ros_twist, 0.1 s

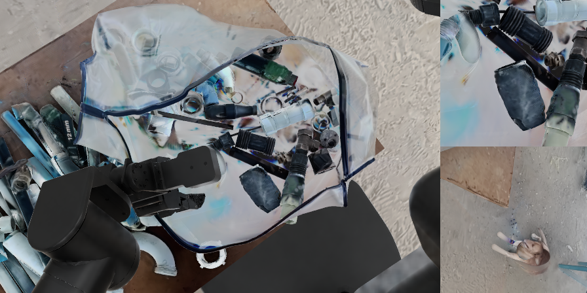R 366 -326 241, 78 24 -58, 28 -96 -2, 105. L 278 163 91, -14 -40 -91, -94 33 0, 23. Camera 164 182 970, 17 -11 -98, -54 -84 0

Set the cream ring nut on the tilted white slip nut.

right_twist: {linear: {x: 0.000, y: 0.000, z: 0.000}, angular: {x: 0.00, y: 0.00, z: 0.00}}
right_gripper: {position: 0.105}
left_twist: {linear: {x: 0.124, y: -0.040, z: -0.006}, angular: {x: 0.04, y: 0.06, z: 0.17}}
left_gripper: {position: 0.024}
